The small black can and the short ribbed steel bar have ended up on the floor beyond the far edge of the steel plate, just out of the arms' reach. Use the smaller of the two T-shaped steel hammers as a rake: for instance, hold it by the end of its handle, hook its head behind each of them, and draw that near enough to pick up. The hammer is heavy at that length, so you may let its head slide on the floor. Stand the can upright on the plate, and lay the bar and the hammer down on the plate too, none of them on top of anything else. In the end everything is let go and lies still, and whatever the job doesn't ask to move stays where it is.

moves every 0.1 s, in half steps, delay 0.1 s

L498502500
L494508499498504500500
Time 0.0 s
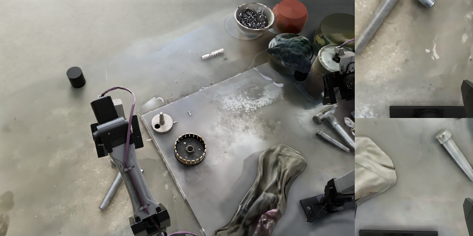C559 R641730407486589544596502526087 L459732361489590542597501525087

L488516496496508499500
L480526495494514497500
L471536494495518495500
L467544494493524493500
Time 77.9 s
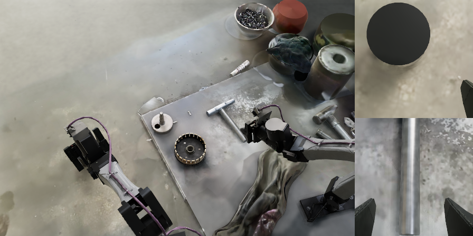C559 R573777408452540578585499552056 L419773377449562559576501565087

R502548482485496492500
R504548482485498492500
R504548482485498492500
R504546484487498492500
R504546484487498492500
R504546484487496492500
R504546482487496492500
R504548482487496492500
R504548482487498492500
R506548485487498492500
R500500500500500500500
hold
R500506498
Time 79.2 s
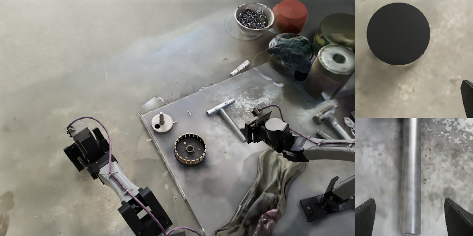C559 R573776408452539578585500553056 L419773377449562559576501565087

R503522494495500495500
R505532493493500493500
R505532493493500493500
R507534493491500491500
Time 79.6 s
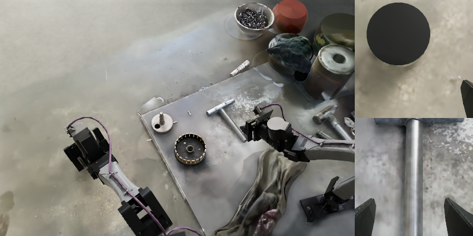C559 R572774408451536579585501553056 L419773377449562559576501565087

R507534493491500491500
R505534493493500491500
R504532497491500491500
R501530510491504491500
R492524527493508493500
R486526547491512491500
R485538567489518489500
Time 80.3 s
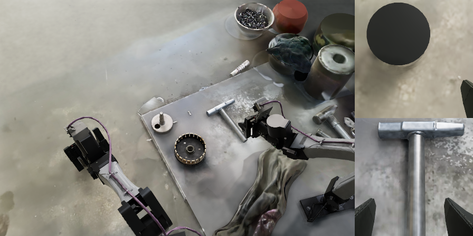C559 R570769411451533580586502552056 L419773377449562559576501565087

R485542583487522488500
R485544597487524488500
R486548609487528490500
R489554620487530490500
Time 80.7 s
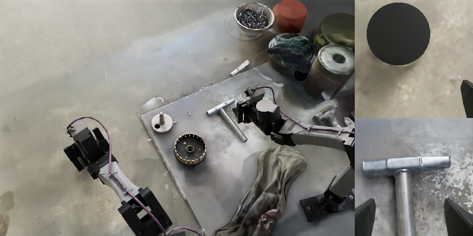C559 R565766427460533585591501542056 L419773377449562559576501565087

R494564626487532492500
R503572630487532492500
R512582629487532492500
R518590625487532492500
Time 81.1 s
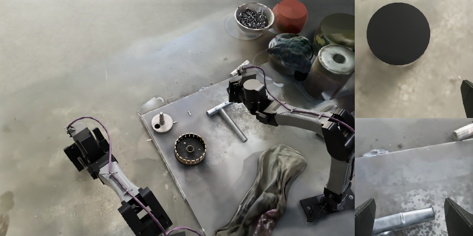C559 R563765449474532591596501527056 L419773377449562559576501565087

R525598618487532494500
R532606609487532494500
R538610600487530494500
R539612586487526494500
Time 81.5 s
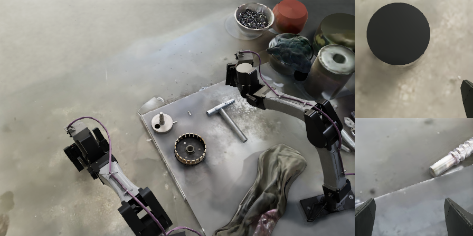C559 R565768471488531594599501512056 L419773377449562559576501565087

R539612572487524494500
R537610555485520494500
R531606538485516494500
R523600521485512494500
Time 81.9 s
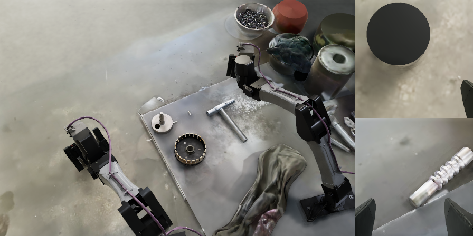C559 R570773484499530596600502500056 L419773377449562559576501565087

R515594506485508494500
R508592497483504494500
R507592493483504494500
R507592493483502494500
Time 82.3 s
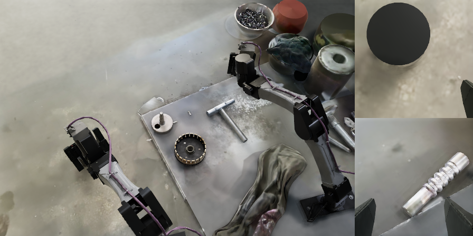C559 R572773486502529596600502498056 L419773377449562559576501565087

R507594493483502494500
R507594493483502492500
R507594493483502492500
R507594493483502492500
R507594493483502492500
R507594493483502492500
R507584493485502494500
R505558495488502496500
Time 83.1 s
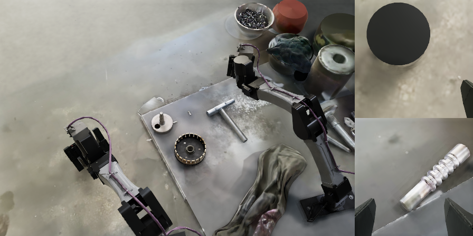C559 R572780486503533595600500497056 L419773377449562559576501565087

R504524497
R504508499
R502506498
R502506498
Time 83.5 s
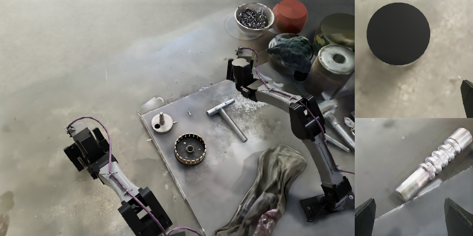C559 R572784486504535593600499497056 L419773377449562559576501565087

R504506499
R504506499
R504506499
R504506499
R504506499
R502506498
R502506498
R502506498
R500504498
R505524521502504496515
R509542543505506491515
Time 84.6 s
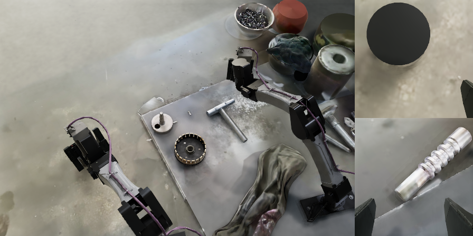C559 R572784486504535593600499496059 L419773377449562559576501565087

R513556558506508487508
R513548542504506486500
R510534534504504488500
R502518529505502493500
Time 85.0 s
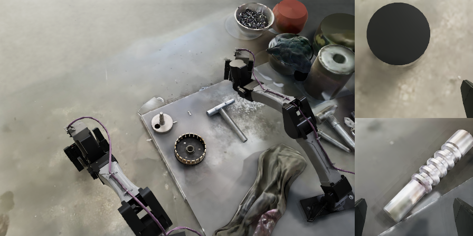C559 R574794493509534594600495492071 L419773377449562559576501565087

R500514528507502493500
R504522519503500492500
R505528511501500494500
R501522506
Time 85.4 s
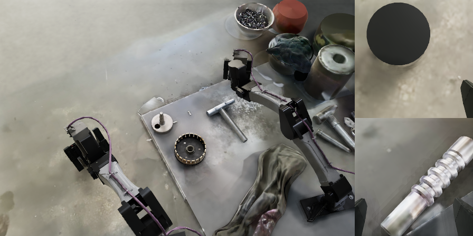C559 R574798497511532594599493491071 L419773377449562559576501565087

R499508506
R497504506
R497506508
R497514506
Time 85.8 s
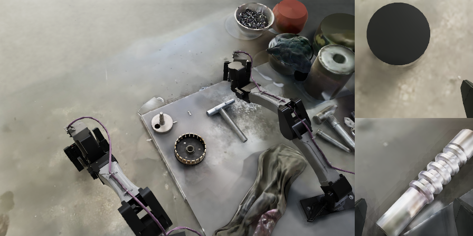C559 R575800497511532594599493491071 L419773377449562559576501565087

R499518506
R499514504
R499506504
R499504504
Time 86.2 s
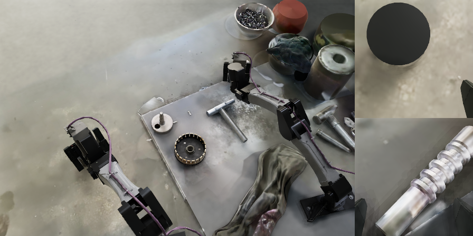C559 R575802497511532594599493491071 L419773377449562559576501565087

R499504504
R499504504
R499504504
R499504504
R499504504
R499504504
R499504504
R500504502
R500504502
